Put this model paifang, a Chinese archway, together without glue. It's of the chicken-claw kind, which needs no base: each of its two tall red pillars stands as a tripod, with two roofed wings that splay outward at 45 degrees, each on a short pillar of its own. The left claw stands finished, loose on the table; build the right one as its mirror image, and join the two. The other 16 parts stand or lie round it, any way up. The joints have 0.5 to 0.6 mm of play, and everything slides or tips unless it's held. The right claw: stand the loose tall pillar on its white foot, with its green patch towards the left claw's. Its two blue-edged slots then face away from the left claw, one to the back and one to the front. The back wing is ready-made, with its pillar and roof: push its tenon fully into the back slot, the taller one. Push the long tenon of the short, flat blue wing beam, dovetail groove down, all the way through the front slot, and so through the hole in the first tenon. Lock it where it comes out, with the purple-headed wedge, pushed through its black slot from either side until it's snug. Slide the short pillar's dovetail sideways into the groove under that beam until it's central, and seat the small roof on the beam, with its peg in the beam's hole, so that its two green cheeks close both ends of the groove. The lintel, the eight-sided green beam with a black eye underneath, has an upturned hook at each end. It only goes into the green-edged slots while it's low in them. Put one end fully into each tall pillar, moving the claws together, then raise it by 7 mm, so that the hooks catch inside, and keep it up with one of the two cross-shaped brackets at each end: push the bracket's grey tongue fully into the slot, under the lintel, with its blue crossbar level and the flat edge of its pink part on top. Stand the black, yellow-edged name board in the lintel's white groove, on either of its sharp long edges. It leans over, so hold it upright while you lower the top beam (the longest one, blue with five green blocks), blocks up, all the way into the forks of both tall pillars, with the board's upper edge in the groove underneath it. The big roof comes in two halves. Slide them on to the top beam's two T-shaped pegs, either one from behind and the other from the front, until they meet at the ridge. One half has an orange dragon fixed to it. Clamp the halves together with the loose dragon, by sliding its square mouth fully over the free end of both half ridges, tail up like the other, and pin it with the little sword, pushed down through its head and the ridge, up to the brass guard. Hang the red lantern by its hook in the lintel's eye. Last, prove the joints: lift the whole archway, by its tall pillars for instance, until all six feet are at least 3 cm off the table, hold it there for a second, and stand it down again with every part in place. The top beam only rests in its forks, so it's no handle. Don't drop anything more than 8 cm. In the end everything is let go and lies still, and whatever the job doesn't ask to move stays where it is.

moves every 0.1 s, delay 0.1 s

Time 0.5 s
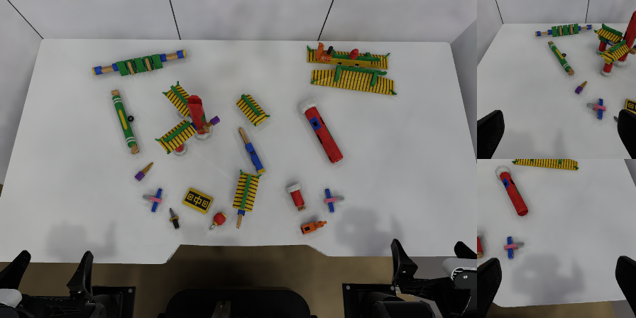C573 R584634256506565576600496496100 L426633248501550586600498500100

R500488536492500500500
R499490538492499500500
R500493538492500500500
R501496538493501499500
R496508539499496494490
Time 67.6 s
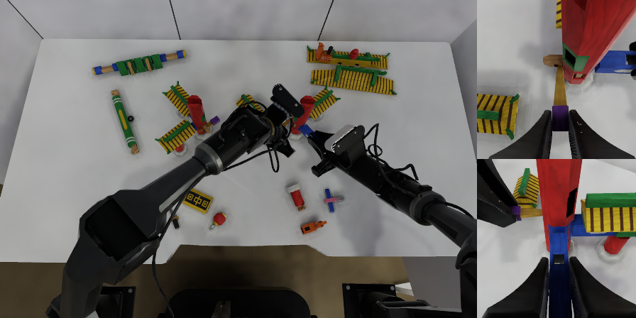C573 R546670316445551566577500564016 L526670320535587535568503426014

R494500497 L502500502
R495500497 L500502501501501498490
R495500497 L497503500502502497490
R495500497 L495504501502503496490
L498500502502503496490
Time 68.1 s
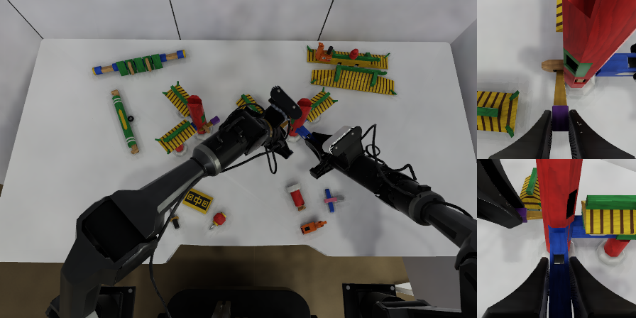C573 R543670314442551563573500568016 L525671320537586536566503425014

R505500503500503501490 L498500500
R507500504500504501490
R507500504500504501490
R506500504500504501490
R505500504500503500490 L501500502
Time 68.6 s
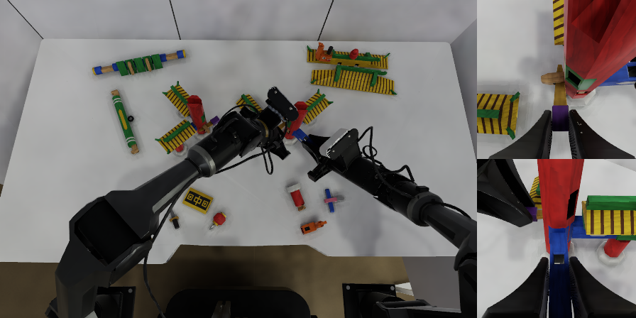C573 R543670313441550563573499569016 L524671320539585536565502424014

R504500503 L503500504
R503500503 L505500505
R503500502 L506500506
R502500501 L506500506
R502500501 L506500505
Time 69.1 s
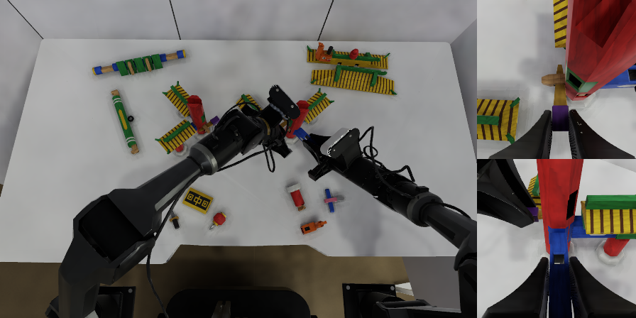C573 R543670314442550564574500567016 L526671321540584536565502424014

L506500505
L506500506
L506500506
L506499507
R498500499 L507499507
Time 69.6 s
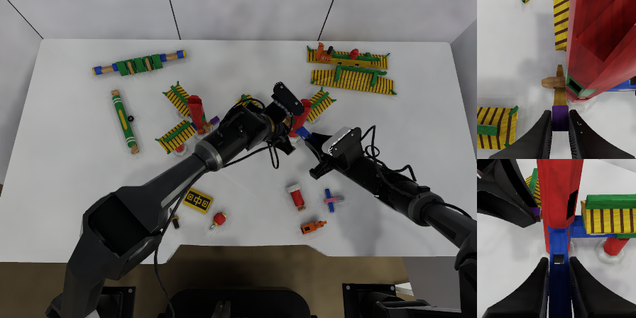C573 R545670315443550565575499566016 L528671322539585535565502424014

R498500499 L507499508
R497500498 L507499508
R496500498 L506499507
R496500498 L505499506
R495500497 L505500506
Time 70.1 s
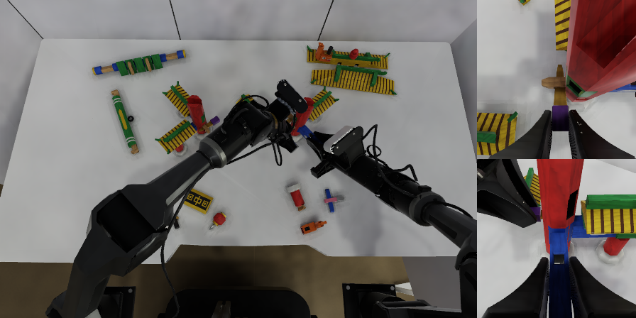C573 R546670315444551566576499565016 L529671323538586534565501424014

R496500497 L505500506
R496500498 L505499506
R496500498 L504500506
R496500498 L504500506
R496500498 L505499506
R497500498500499501515 L504499506502499499515
R497500498500498501515 L504500506502499499515
R497500498500498501511 L504500505502499499511
R505500503
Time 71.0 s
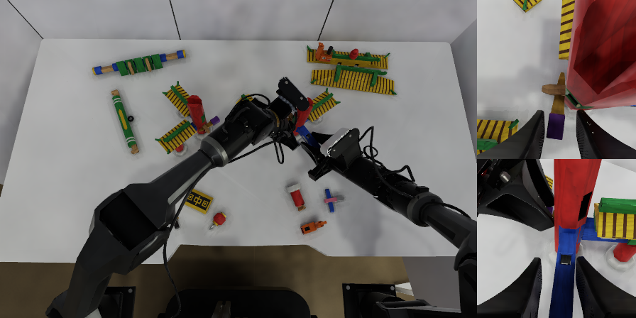C573 R543670313441550563573499569029 L530671325539584536565502424027

R507501504499503500500 L499502498
R506500504499503500500 L499502498
R513496498499504500500 L495495493
R520492491499505499500 L490488488498501501500
R523487485500504499500 L488483486
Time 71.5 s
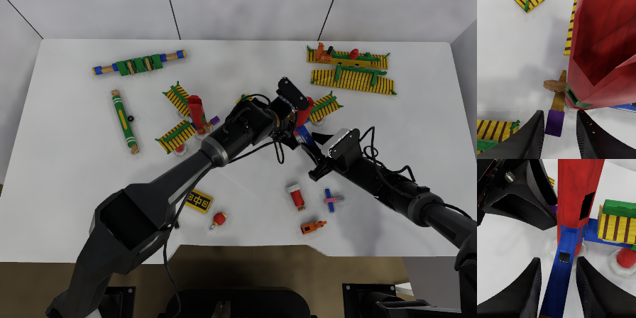C573 R544669313442550564574500567029 L530671324539585536566502425027

R522485481 L487478487
R521484480 L475481485499497501506
R519483480 L462485482499494501506
R507477482504504495509 L444485479501489500508
R495471485508507491509 L433480479503486498506
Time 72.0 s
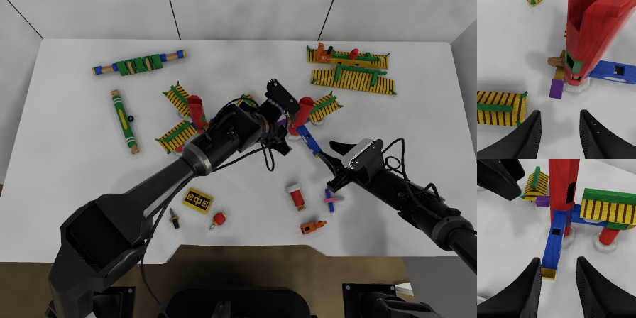C573 R552663305444551566576498565034 L519663317537585537569502428035

R488475485507510488514 L427477479504484497508
R487481484503513488510 L425475479504483497506
R487492483494514489514 L425476477504483497508
R487500481487515490510 L426477476504483497506
R487508481478515490514 L425478475504483497508
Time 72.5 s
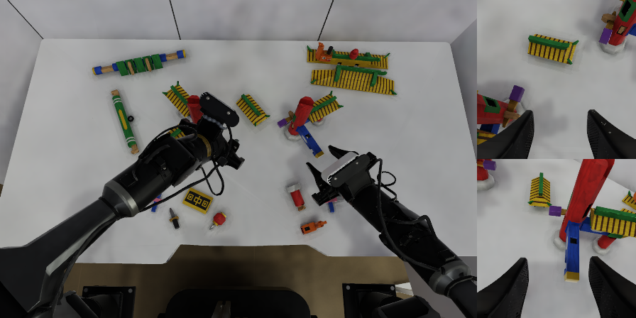C573 R545657298460557572580484558054 L492653308531581549583502444047

R486512482473515490510 L425479475504483498506
R485522480465515491506 L425479474504484498508
R485532476457515490500 L425480474503484498506
R487535477458513491500 L424481472502483499500
R489534479461511492500 L424483470501483499500
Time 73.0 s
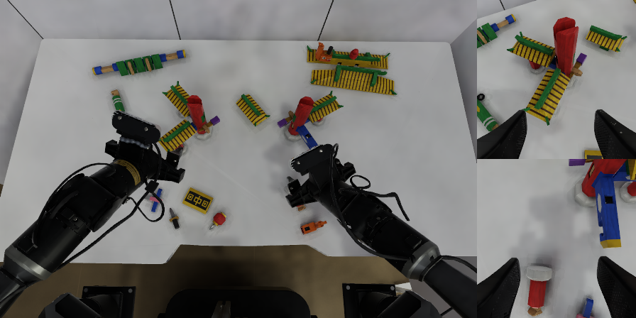C573 R538664291483587546589493546067 L462641299522574563594501465059

R492529483469507494500 L426484469501484499500
R494525487476505496500 L428486468500485499500
R498515492485503498500 L441489472500488499500
R500506496492502499500 L454493475499491499500
R501500498497501499500 L469498481498494499500
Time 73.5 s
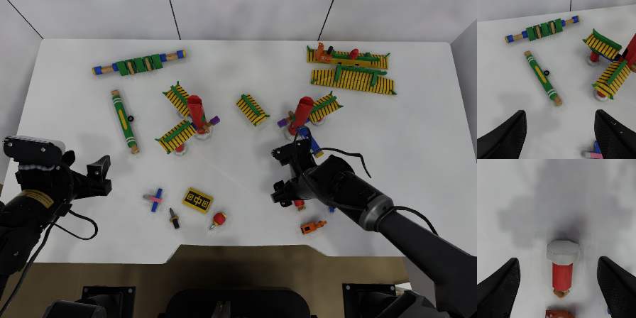C573 R535675285493599513592501539067 L431630289507569572599500490059

R501498499 L480501485498497499500
R501498499 L490504489497499499500
R500498499 L498505492
L502505494497501499500
L502505494
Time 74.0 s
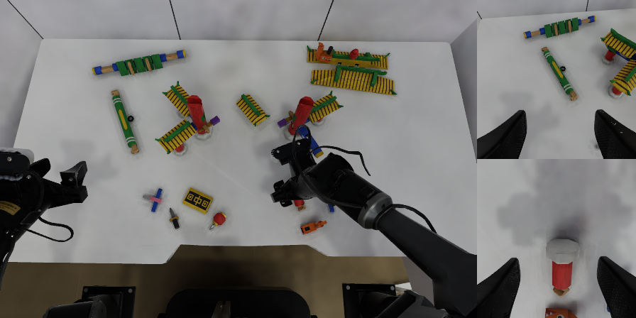C573 R535675285494599513592501539067 L425629286505570572600500493059

L502504495
L502504495
L502504496
L501503497
L500503498
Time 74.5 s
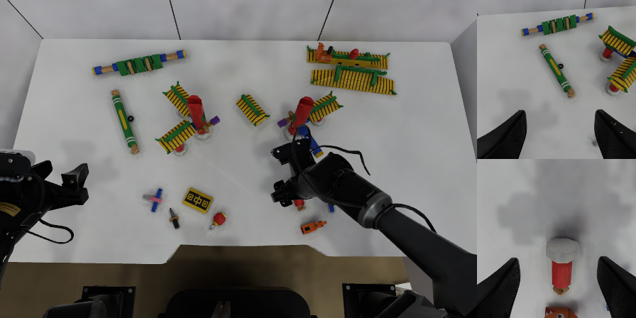C573 R535675285494599512592501539067 L426630285506571570600499493059

L500502499
hold
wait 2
R502506502
R504512504501502499500
R503521506
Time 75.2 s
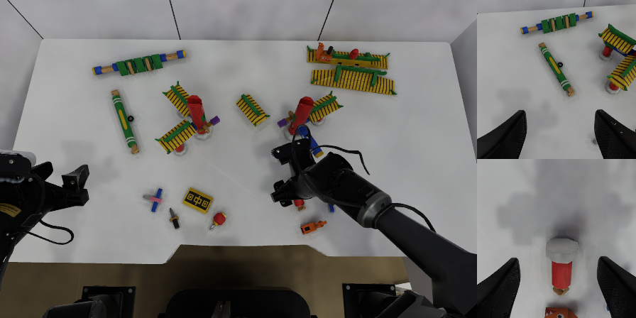C573 R535676286494599512592501538067 L426630285506571570600499493059

R501528505
R502524505
R502518504
R502510503
R503506502
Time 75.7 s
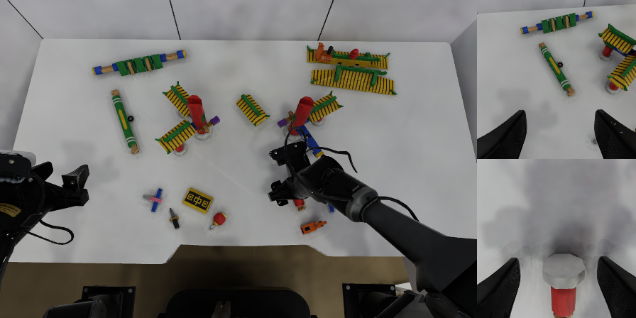C573 R535684287494599512593501536067 L426630285506571570600499493059

R503504501
R504503501
R504503501501499500460
R504503501501499499460
R503502500500499499460
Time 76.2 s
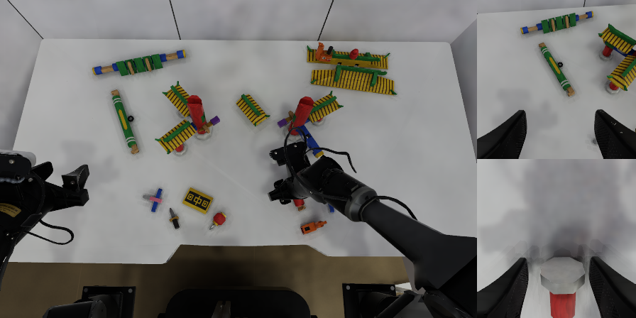C573 R535685287494599512593501536043 L426630285506571570600499493059

R501500500500499500467
R501500500500499500467
R501500500500499500467
hold
hold
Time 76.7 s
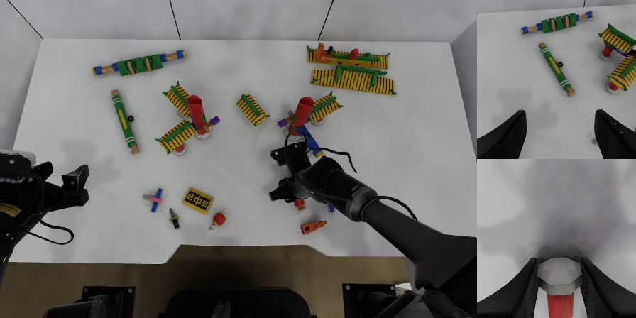C573 R536685287494599513593501536034 L426630285506571570600499493059

hold
hold
R500492500 L507501499504505504500
R499483500 L514502499507510509500
R494472496497506509490 L523500499513517515493
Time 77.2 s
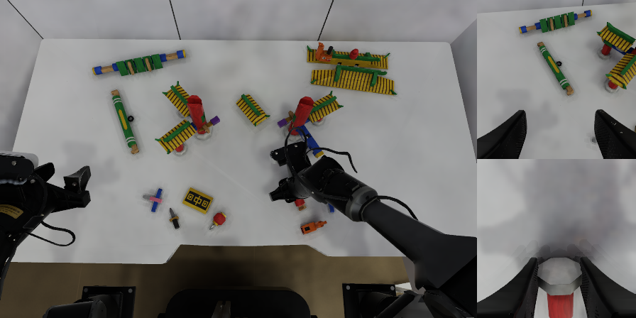C573 R536685287494599513593500537034 L427631284507571570599500490059

R488462494496511518490 L528496499519522519493
R480451491494517528490 L534494499524527521493
R475445489492520534490 L539493498527531522500
R473441486491521537490 L544493497530533522494
R472440485490521539490 L547492496531534521495
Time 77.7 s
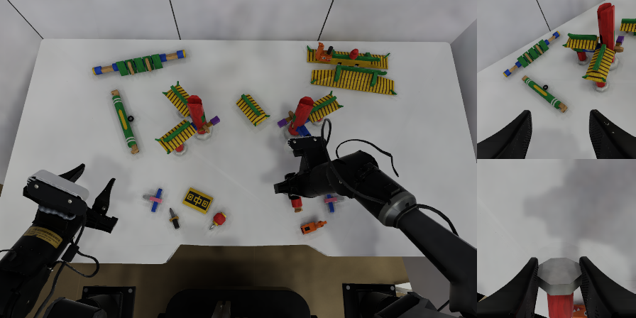C573 R532670284469595509594529517034 L440632282517554582585534460048

R473440483489521539490 L551492495532535521494
R473440483489520539490 L554492493531535520500
R475443484491518536490 L559492491531536520494
R477447486492516533490 L562494489530537520500
R481457489494512526490 L565496488528539519500
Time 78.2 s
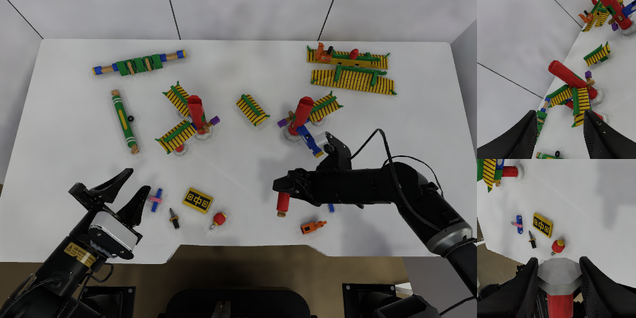C573 R522647279428567515565574481034 L463631279550527582538578451038

R485464492495510521490 L566497488527540517500
R490476495497506513490 L568498485524543515500
R494484497499503508490 L567497484521545513500
R496489498500501504490 L565494485518547509500
R497490499500500503490 L562495484516549507500
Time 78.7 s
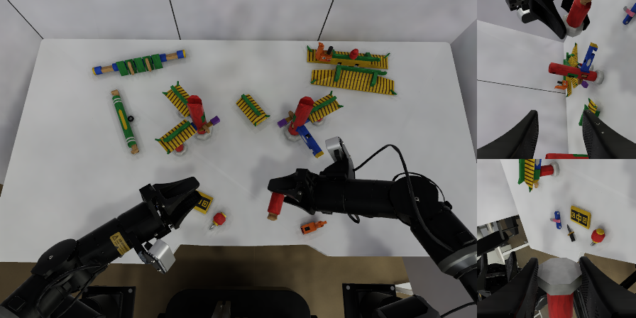C573 R519641277420556519551582472034 L490632275585522548492595470038

R496490499500500503490 L553497484513545504500
R496490499500500503490 L544498485510541503500
R497491499 L531497488508532501500
R497492499 L523497491506525500500
R498494499 L514498493503515500500
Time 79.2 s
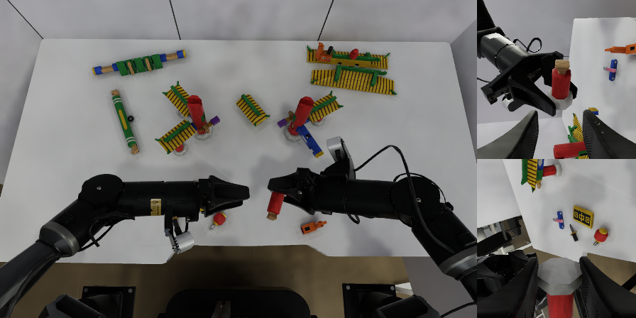C573 R519639278419555520549582472034 L507633271597525502476597492038

R498497499 L508498495501508499500
R499499499 L504498496499504499500
L503497497499503499500
L503497498
L503497498
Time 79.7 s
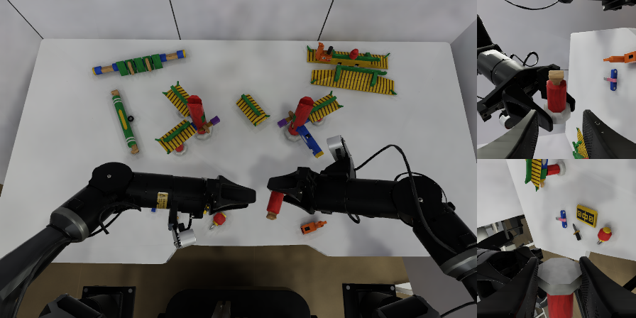C573 R518638277418554519549583472034 L508633271597525497475597496038

L502498498
L501498498
L501499499
hold
hold
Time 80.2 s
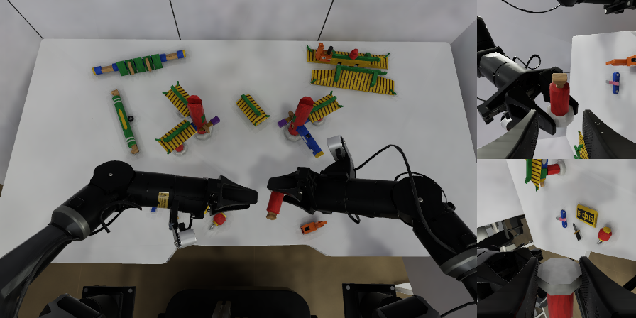C573 R518638277418554519549583472034 L508633270597524495476597495038

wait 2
L507502500
L513503499500500499500
L517504500
L517504503
L516504505501497499500
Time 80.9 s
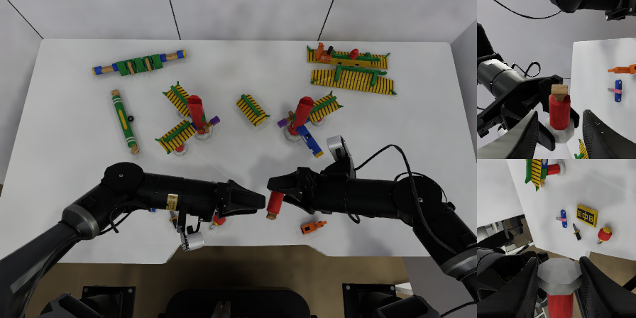C573 R518638277418554519549583472034 L513634268597523492476597494038

L516504505501497500500
L514503505502497500500
L511503505502497500500
L507502506501497500500
L504502506
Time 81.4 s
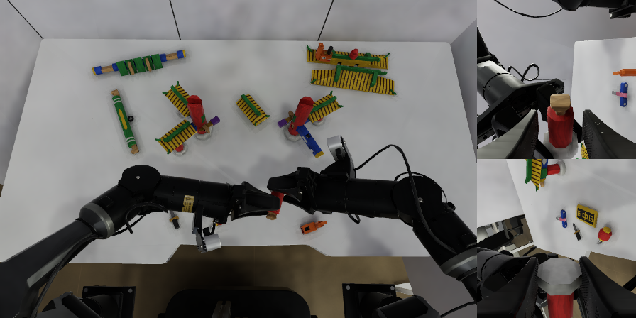C573 R518638277418554519549583472034 L519635268597523492477597494038

L502501506
L501501505
L500500505502498500462
L500500505502498500462
L500501505501498501478
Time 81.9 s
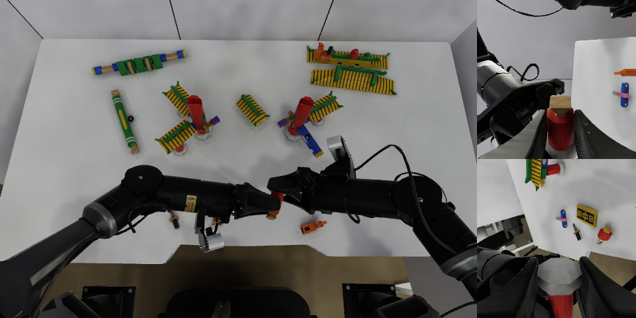C573 R518638277418554519549583472034 L519635268597523493477597494021

L500501505501498501479
L500501504501498500479
L500501504501498500479
L500500503
L499501503
L499500502
